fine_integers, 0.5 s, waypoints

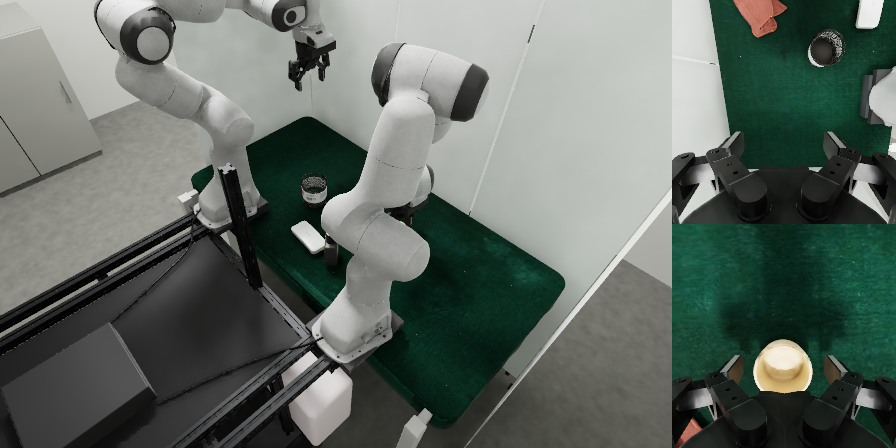R 313 -149 33, -1 -14 -99, -100 5 0, 85. L 333 297 358, 3 1 -100, -100 3 -3, 85. Camera -456 -681 1079, 45 49 -75, 74 -68 0
31321,-14866,3260,20963,-21945,1521,8492,33291,29729,35796,-21669,22437,-217,8499

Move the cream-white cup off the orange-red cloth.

31454,-14583,2961,20956,-21937,1519,2208,33289,29730,35795,-21669,22437,-217,8500
